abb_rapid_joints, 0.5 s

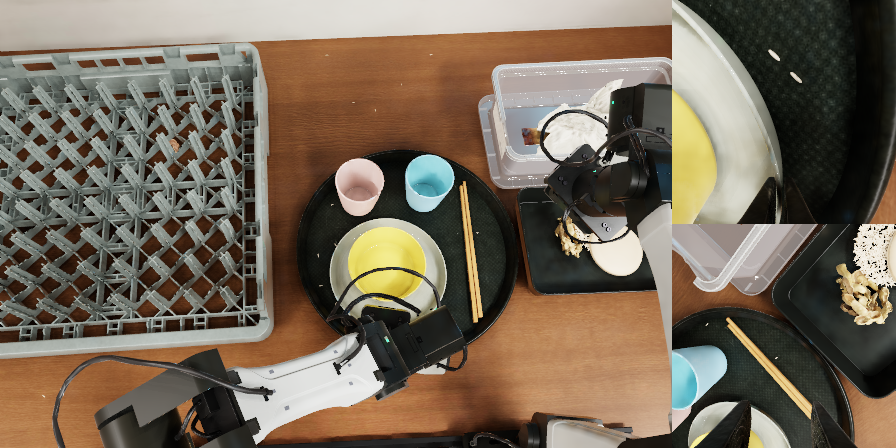R joints -8 82 78 -65 -2 42, 317 -286 209, 37 -2 -93, -71 -65 -27, 29. L joints -67 102 56 -31 -22 36, 187 -44 33, 41 -7 -91, -89 18 -42, 6. Camera 28 28 885, 37 -1 -93, -5 -100 0
T_ROB_R: MoveAbsJ [-7.7,82.0,77.9,-64.9,-1.5,42.2], vmax, fine, tool0;
T_ROB_R: g_MoveTo 29.2;
T_ROB_L: MoveAbsJ [-67.3,101.7,56.1,-31.1,-21.6,36.3], vmax, fine, tool0;
T_ROB_L: g_MoveTo 5.9;

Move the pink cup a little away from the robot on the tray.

T_ROB_R: MoveAbsJ [-7.9,80.8,78.0,-64.9,-1.8,41.6], vmax, fine, tool0;
T_ROB_R: g_MoveTo 29.5;
T_ROB_L: MoveAbsJ [-67.5,99.7,57.6,-32.0,-21.6,36.1], vmax, fine, tool0;
T_ROB_L: g_MoveTo 17.1;
